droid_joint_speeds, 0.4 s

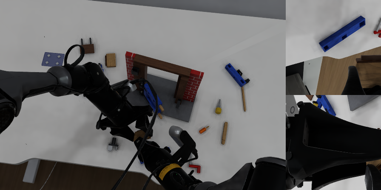R joints 71 111 -27 33 -48 70, 199 12 118, 60 56 -58, -26 -55 -80, 7. L joints -31 114 -57 -52 46 2, 226 19 119, -25 -55 -80, 20 -83 51, 47. Camera 5 -17 886, 39 5 -92, 13 -99 0

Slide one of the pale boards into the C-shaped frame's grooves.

[0.00, 0.00, 0.00, 0.00, 0.00, 0.00, 1.00, 0.01, 0.00, 0.01, 0.00, -0.01, 0.02, 0.62]
